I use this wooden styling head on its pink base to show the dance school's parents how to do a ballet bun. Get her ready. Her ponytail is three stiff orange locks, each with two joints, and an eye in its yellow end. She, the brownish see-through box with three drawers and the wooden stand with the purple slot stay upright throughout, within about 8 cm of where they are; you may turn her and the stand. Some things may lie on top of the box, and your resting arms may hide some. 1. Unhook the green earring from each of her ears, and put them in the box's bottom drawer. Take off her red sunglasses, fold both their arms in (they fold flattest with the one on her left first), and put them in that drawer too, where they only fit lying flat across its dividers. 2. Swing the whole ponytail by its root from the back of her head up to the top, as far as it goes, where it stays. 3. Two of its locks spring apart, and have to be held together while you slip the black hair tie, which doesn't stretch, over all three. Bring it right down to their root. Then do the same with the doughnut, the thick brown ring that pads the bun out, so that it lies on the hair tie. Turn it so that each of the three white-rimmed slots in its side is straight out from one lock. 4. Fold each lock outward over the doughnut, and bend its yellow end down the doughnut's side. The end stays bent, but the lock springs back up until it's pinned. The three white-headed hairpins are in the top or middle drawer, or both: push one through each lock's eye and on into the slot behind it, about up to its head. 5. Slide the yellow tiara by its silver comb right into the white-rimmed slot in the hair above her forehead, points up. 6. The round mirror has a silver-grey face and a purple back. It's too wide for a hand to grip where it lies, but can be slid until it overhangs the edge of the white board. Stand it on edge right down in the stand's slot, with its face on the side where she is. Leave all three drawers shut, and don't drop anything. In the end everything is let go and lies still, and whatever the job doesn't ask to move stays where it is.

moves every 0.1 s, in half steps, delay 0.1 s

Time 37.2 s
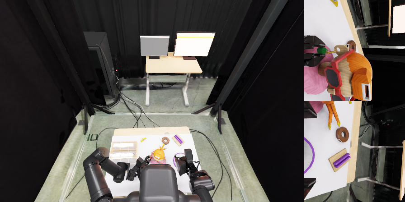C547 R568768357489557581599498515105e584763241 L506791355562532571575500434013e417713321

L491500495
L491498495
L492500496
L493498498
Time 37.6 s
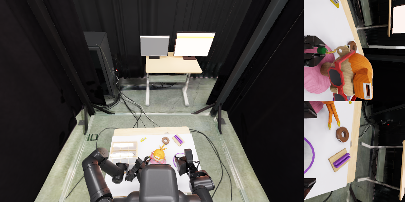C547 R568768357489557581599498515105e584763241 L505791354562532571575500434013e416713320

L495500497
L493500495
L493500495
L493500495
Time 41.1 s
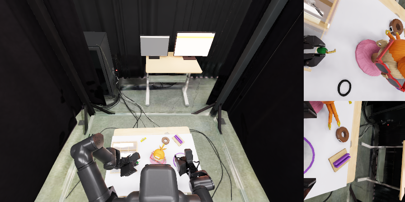C547 R568768357489557581599498515105e584763241 L478790341548583528539509408013e421663319

L471498488490514522500
L471498490491514521500
L471498490490514519500e519476495
L471498490490512519500e513482494
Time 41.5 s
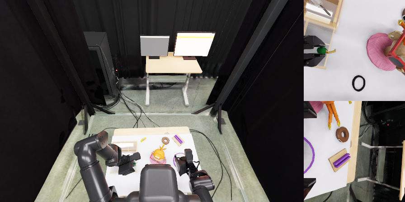C547 R568768357489557581599498515105e584763241 L471790338536592516527506404013e429656319

L475496495491512521500
L475500492490514522500
L474504493490516522500e517496504
L481504495493512516500e496506501
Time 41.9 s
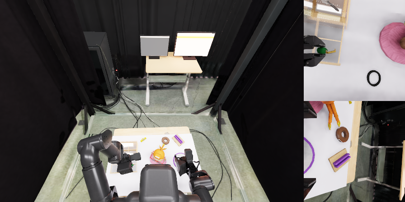C547 R568768357489557581599498515105e584763241 L465790336522597505517502401013e434653319

L494514500498506507500
L499524498
L496526498e475532511
L497526500e471534509
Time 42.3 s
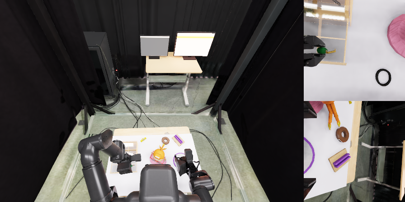C547 R568768357489557581599498515105e584763241 L463793335517599503513501401013e433656320

L503528500
L503528500
L501522502
L501510502500500500514
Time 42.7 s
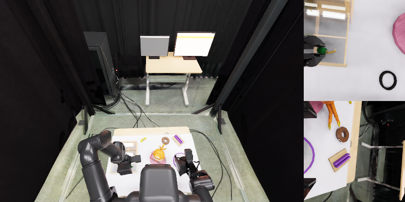C547 R568768357489557581599498515105e584763241 L463798335517599503513500401013e429661322

L503502500500500500510e489508499
L503500500500500500507e489506499
hold
hold
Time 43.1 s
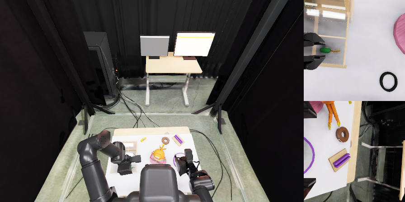C547 R568768357489557581599498515105e584763241 L463799335517599503513500401022e428662322

hold
L500490500
L500476500
L500468503
L500470503
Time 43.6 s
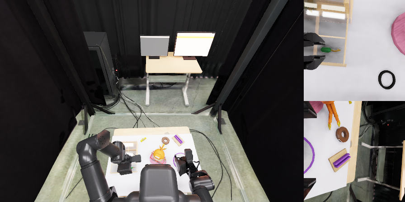C547 R568768357489557581599498515105e584763241 L463796335517599502513500401022e428660321

L500470500
L499470498e485478479
L498468501e485480479
L501474502
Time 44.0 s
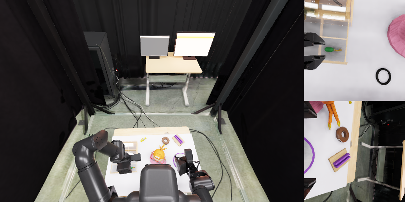C547 R568768357489557581599498515105e584763241 L463791335517599502513500401022e427656318

L501486502
hold
hold
hold
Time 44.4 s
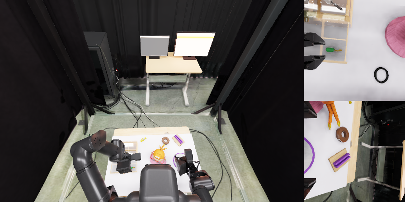C547 R568768357489557581599498515105e584763241 L463788335517599503513500401022e426654316

L510504497502502496500e497506503
L541514484507508489500e493520511
L581522466515516480500e488540520
L617520446518520469500e485556526
L638506434519518460500e483564527
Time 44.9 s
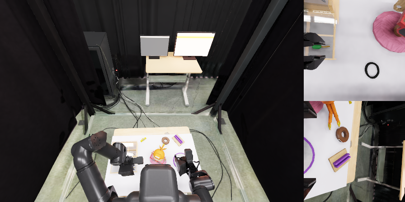C547 R568768357489557581599498515105e584763241 L474791332527596510506508401022e424659318

L641484428518512456500e482566523
L629466433516506457500e484562519
L601462443512502464500e488552513
L563470463505502475500e492534506
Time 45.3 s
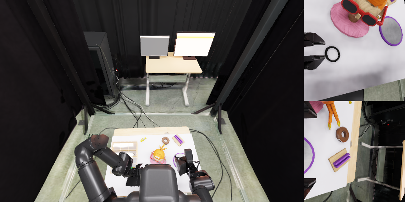C547 R568768357489557581599498515105e584763241 L500787320554582520504522402022e421670322

L527486482501500489500e497514503
L506496498
hold
hold
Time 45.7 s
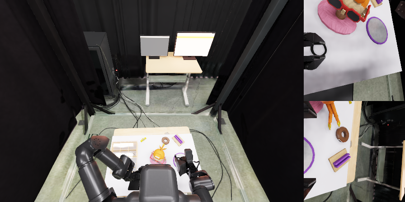C547 R568768357489557581599498515105e584763241 L505784317560577521505523403022e420674323

hold
L504502499e501504502
L516502500502502496500e504514507
L531504503505502491500e506528510
L548504504507502486500e510542515
L562502503506500482500e513556518
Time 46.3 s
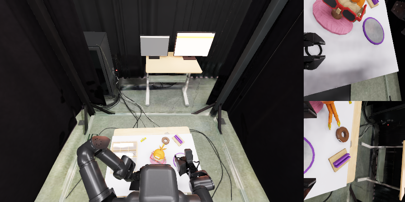C547 R568768357489557581599498515105e584763241 L509785317563574522505525403022e421678324

L575500502508500478500e514568517
L585496502508498475500e516582516
L593492502507494471500e517594511
L600486504506490466500e521602506
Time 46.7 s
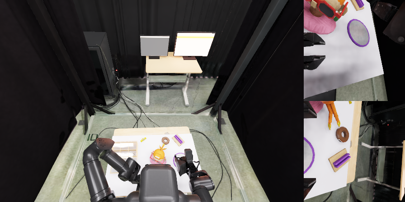C547 R568768357489557581599498515105e584763241 L525784318574562527511529405022e423693327

L600480507506486464500e523610499
L595474514505480462500e524614488
L586472519503474463500e525618477
L576470525502468462500e524620464
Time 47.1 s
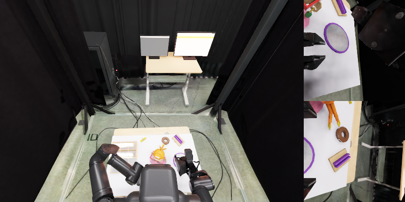C547 R568768357489557581599498515105e584763241 L544780321583540539530528409022e428714326

L561472532500464463500e525618453
L542480541497458469500e525612443
L525488545494454471500e524606433
L507498546494452474500e523598425
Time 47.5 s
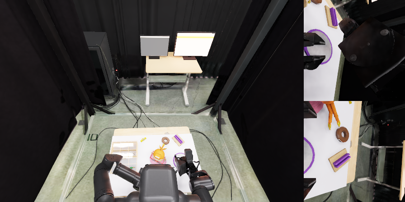C547 R568768357489557581599498515105e584763241 L554775327578522559555520419022e432734318

L487512547492450478500e521588419
L472526542490450485500e520578415
L459536535488452489500e519568414
L452544527488454492500e519556416
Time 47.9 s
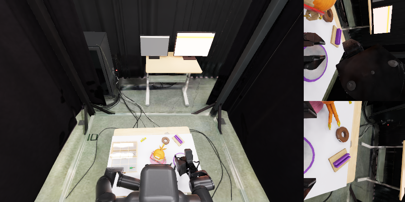C547 R568768357489557581599498515105e584763241 L551777337553515584584505446022e436754301

L447548518489456496500e517546421
L450548508489462499500e515536427
L452546502490468501500e513528437
L457540499493474501500e509520448
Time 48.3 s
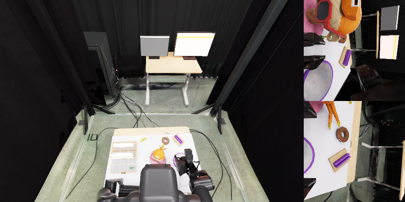C547 R568768357489557581599498515105e584763241 L540786340527521594596500472022e439763286

L469530497494480502500e508514462
L482518497496488501500e505508478
L494506500e502504490
hold
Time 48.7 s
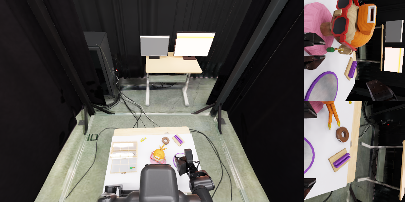C547 R568768357489557581599498515105e584763241 L535791340516524596599500484022e440765279

hold
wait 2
L500498500500500500507
L500498500500500500507
L500500500500500500505
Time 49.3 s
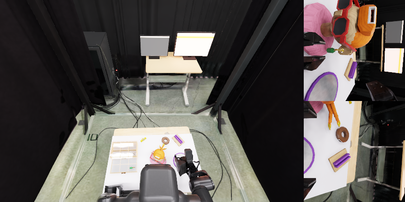C547 R568768357489557581599498515105e584763241 L534791340516524596599500484025e440765279

hold
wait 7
L501502507
L503502513
L503502516
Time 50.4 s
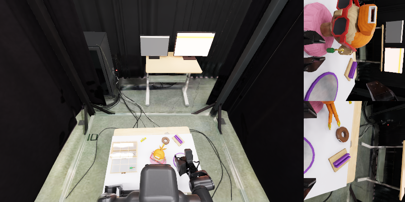C547 R568768357489557581599498515105e584763241 L535792340516524596599500484028e441765279

L501502517
L501504517500502500500
L502504514
L502502512
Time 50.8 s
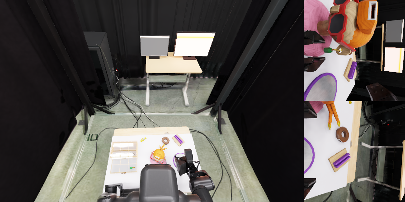C547 R568768357489557581599498515105e584763241 L535792343516524596599500483028e441765280

L501502510
L502502512
L501502510
L502502509
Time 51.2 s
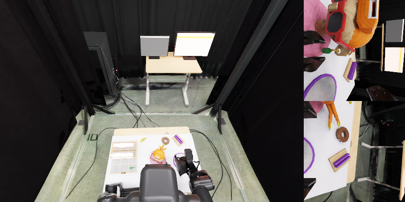C547 R568768357489557581599498515105e584763241 L535793345516524596599500483028e441765281

L501500504e499496514
L501500504e499496514
L502500506
L501504504
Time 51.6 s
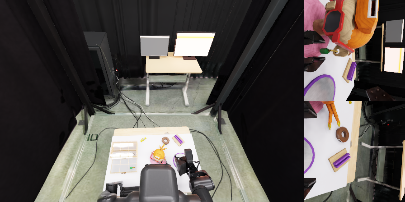C547 R568768357489557581599498515105e584763241 L535793347516524596599500483028e442764283

L502502506
L502502506
L502500506
L501502507
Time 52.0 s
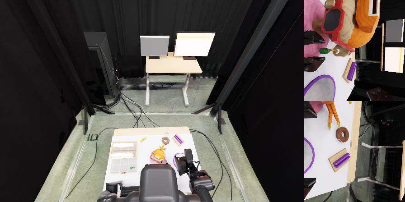C547 R568768357489557581599498515105e584763241 L536793347516524596599500483028e442764283

L501500507
L501500507
L502500506
L502502506
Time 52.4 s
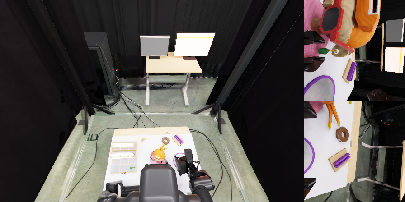C547 R568768357489557581599498515105e584763241 L536793348516524596599500483028e442764283

L501500504500502500494
L500500503500502500494
L498500501500500500488
L499502498500500500488
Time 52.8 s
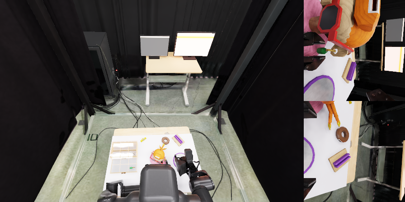C547 R568768357489557581599498515105e584763241 L536793349517524596598500482022e442764284

L500502500500500500489
L500500500500500500491
L500500500500500500493
L500500500500500500493
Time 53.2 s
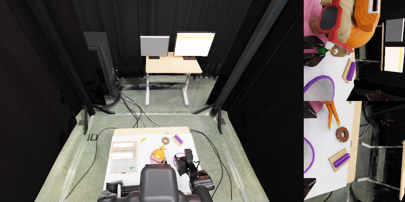C547 R568768357489557581599498515105e584763241 L536793349517524596598500483013e442764284

L500500500500500500495
L500500500500500500504
L500500500
L500500500
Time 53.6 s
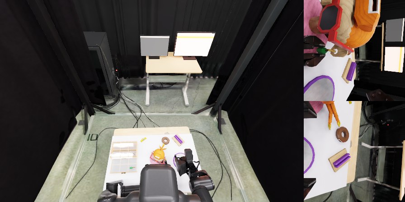C547 R568768357489557581599498515105e584763241 L536793349517524596598500482013e442764284

L499500498
hold
L496496493
L493490485
L495486481
L493486480
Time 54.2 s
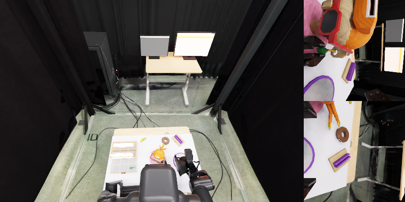C547 R568768357489557581599498515105e584763241 L535792348517524596599500483013e441764283

L497490481
L500494482
L503498482
L503498485
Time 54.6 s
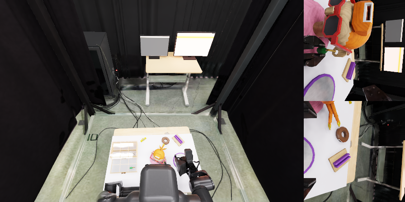C547 R568768357489557581599498515105e584763241 L534790344517524596598500483013e440764282

L504498486
L503498487
L504498489
L504498489
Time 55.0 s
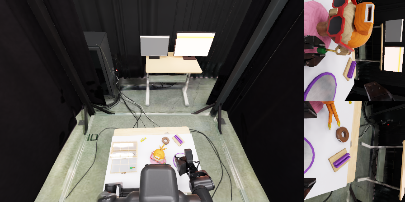C547 R568768357489557581599498515105e584763241 L535791342517524596598500483013e440764282

L504496489
L505496491
L505498493
L504498492
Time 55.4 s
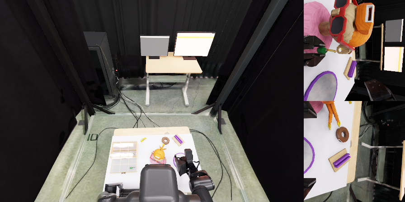C547 R568768357489557581599498515105e584763241 L535790340517524596598500483013e440765281

L504498492
L504498492
L502498493
L502498493
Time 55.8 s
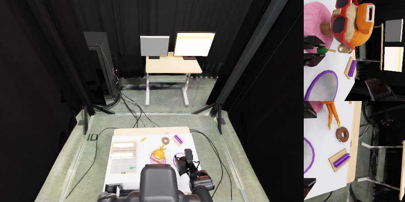C547 R568768357489557581599498515105e584763241 L535790339517524596598500483013e440765280

L502496493
L504498492
L504498492
L505498493
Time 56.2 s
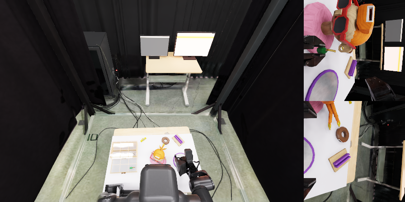C547 R568768357489557581599498515105e584763241 L535790338517524596598500483013e440765280

L503498495
L502498496
hold
hold
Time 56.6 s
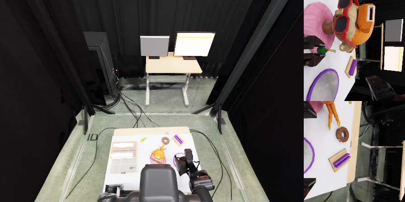C547 R568768357489557581599498515105e584763241 L536790337517524596598500483013e441765280

hold
L503496500500502500500e498500501
L508490504504508502500e493496511
L516480507510518502500e484490521
L522472508514526504500e475484532
L526466507518534506500e467476541
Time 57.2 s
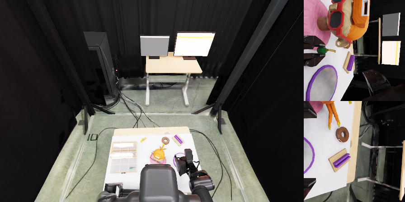C547 R568768357489557581599498515105e584763241 L538788337525521595596502474013e438763283

L528462502521542509500e459468548
L527462495522546513500e453460553
L524464485523550518500e450452555
L519470476522554520500e445444556
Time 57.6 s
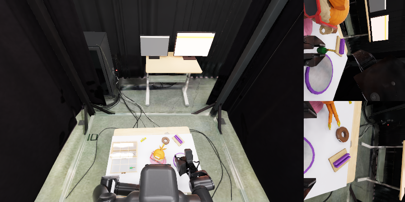C547 R568768357489557581599498515105e584763241 L544781337552511585583515447013e430757292

L507480471521556524500e441434555
L496490464519556529500e440426550
L479498460517554533500e440420543
L465506456515552537500e440416535
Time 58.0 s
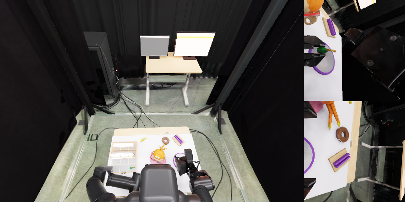C547 R568768357489557581599498515105e584763241 L545778329580514559551536422013e419744302

L451512457512550539500e441412526
L437514459508546540500e442410515
L424514462506540542500e444410505
L418514465504536541500e448414497
